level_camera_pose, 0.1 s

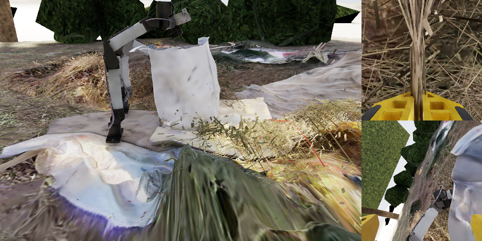R -29 66 1929, 26 1 96, 41 90 -12, 86. L -113 483 2517, 27 83 48, 87 0 -49, 4. Camera 628, 0 29 96, 100 -1 0
R493516732526501596541590488086 L472621879527583548587500451004

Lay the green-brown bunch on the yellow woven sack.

R493516732526501596541590488087 L473611878533583545585494448000
